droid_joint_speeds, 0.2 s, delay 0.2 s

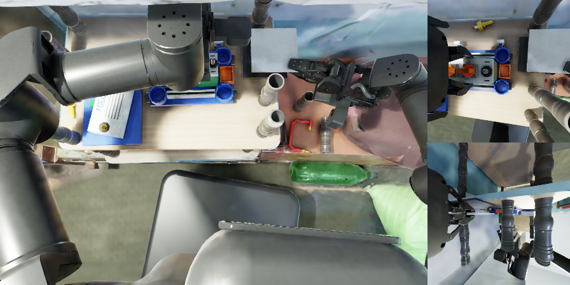R joints -43 -35 56 -44 76 -61 -53, 494 -142 39, 27 96 0, 0 0 100, 5. L joints -76 32 -89 -108 -3 81 -81, 456 128 84, 0 0 -100, -100 -9 0, 56. Camera 168 55 730, 16 1 -99, 5 -100 0

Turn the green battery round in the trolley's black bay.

[0.00, 0.00, 0.00, 0.00, 0.00, 0.00, 0.00, 1.00, 0.02, -0.01, 0.00, 0.02, 0.00, -0.01, 0.01, 0.66]
